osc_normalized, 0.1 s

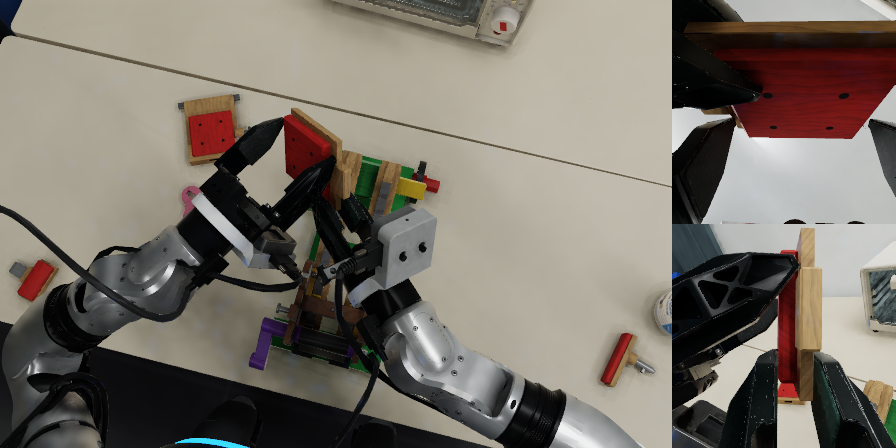R 317 10 244, 73 68 -1, 64 -69 -35, 15. L 348 41 267, 84 -53 9, 50 71 -48, 78. Camera 143 -40 808, 25 6 -97, 23 -97 0

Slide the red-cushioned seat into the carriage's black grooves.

[0.000, 0.000, 0.000, 0.000, 0.000, 0.000, 1.00, -0.001, -0.002, 0.000, 0.000, -0.001, -0.004, 0.05]
